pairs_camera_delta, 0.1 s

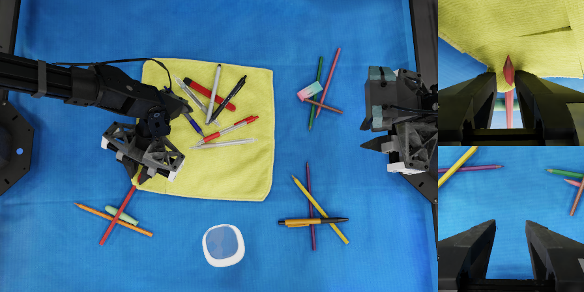R 248 -17 649, -39 20 90, 5 -97 23, 25. L -161 59 780, -24 63 74, 90 44 -8, 12. Camera 791, 2 -22 -98

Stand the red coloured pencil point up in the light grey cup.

R: position x=+0 y=+0 z=+0 rotation rx=+0.0 ry=+0.1 rz=+0.0 grip=+1 | L: position x=+0 y=+0 z=+0 rotation rx=+0.0 ry=+0.1 rz=-0.1 grip=-12
